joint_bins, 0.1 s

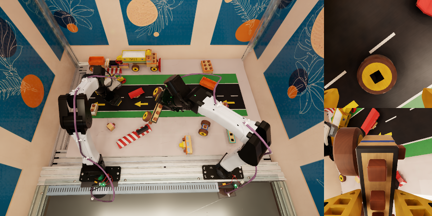R joints 46 86 81 -44 -2 65, 281 -8 228, 43 49 -76, -16 -79 -60, 31. L joints 1 114 85 -49 10 37, 419 287 55, 21 -16 -96, -60 -80 1, 85. Camera -166 -1 943, 50 -1 -87, -1 -100 0

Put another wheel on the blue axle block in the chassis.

128 128 128 128 128 128 0 128 128 127 129 128 128 236
